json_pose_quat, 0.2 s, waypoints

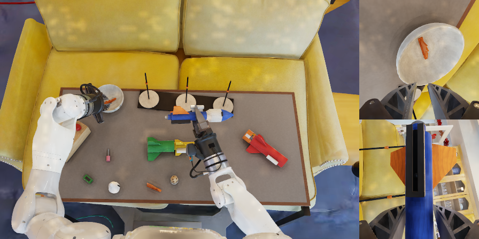R 482 -49 410, 90 41 14, -9 -14 99, 30. L 565 292 300, 52 -27 -81, 83 37 41, 14. Camera -14 3 1459, 41 0 -91, 5 -100 2
{"right": {"position": [0.482, -0.049, 0.410], "rotation": [0.381, 0.380, 0.535, 0.652], "gripper": 0.030}, "left": {"position": [0.565, 0.292, 0.300], "rotation": [0.303, 0.560, 0.770, 0.045], "gripper": 0.014}}

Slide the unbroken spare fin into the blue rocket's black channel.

{"right": {"rotation": [0.380, 0.380, 0.535, 0.652], "gripper": 0.000}, "left": {"position": [0.523, 0.261, 0.313], "rotation": [0.259, 0.623, 0.738, 0.015], "gripper": 0.015}}
